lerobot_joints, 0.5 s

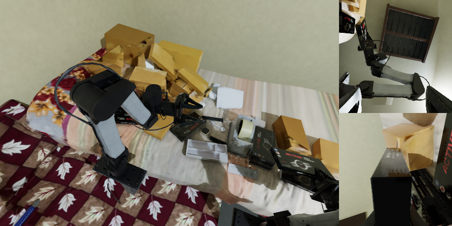R joints -60 95 16 40 -62 61, 260 -437 160, 95 12 -30, -31 8 -95, 20. L joints -15 94 23 76 67 -108, 262 48 286, 14 -99 3, 23 6 97, 66. Camera -140 9 755, 60 23 -77, 37 -93 1
{"right_j1.pos": -60.4, "right_j2.pos": 95.0, "right_j3.pos": 15.7, "right_j4.pos": 39.8, "right_j5.pos": -62.3, "right_j6.pos": 60.7, "right_grip.pos": 20, "left_j1.pos": -15.0, "left_j2.pos": 93.7, "left_j3.pos": 22.5, "left_j4.pos": 75.6, "left_j5.pos": 66.5, "left_j6.pos": -108.0, "left_grip.pos": 67}

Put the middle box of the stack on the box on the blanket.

{"right_j1.pos": -67.7, "right_j2.pos": 101.0, "right_j3.pos": 18.0, "right_j4.pos": 45.6, "right_j5.pos": -54.6, "right_j6.pos": 58.8, "right_grip.pos": 0, "left_j1.pos": -14.9, "left_j2.pos": 93.7, "left_j3.pos": 22.0, "left_j4.pos": 74.6, "left_j5.pos": 66.6, "left_j6.pos": -108.2, "left_grip.pos": 68}
